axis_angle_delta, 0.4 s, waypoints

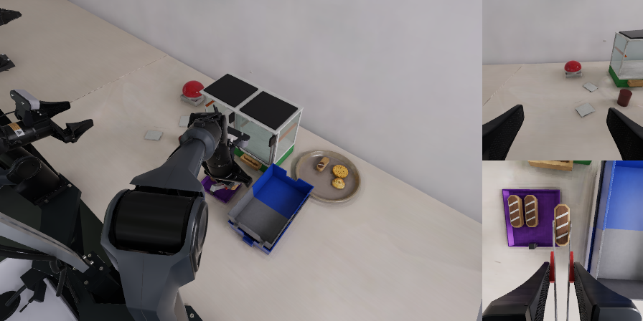R 316 -120 125, 15 0 -99, 12 -99 1, 27. L 178 316 198, 97 8 -25, 6 -99 -9, 100. Camera 44 -403 698, 48 40 -78, 65 -76 0

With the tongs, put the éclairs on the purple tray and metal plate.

right position: 1.3 2.1 -1.3; rotation: 0.71 -0.67 0.23 2.0; gripper: 2.4
left position: 0.0 0.0 0.0; rotation: -0.97 -0.06 -0.23 0.1
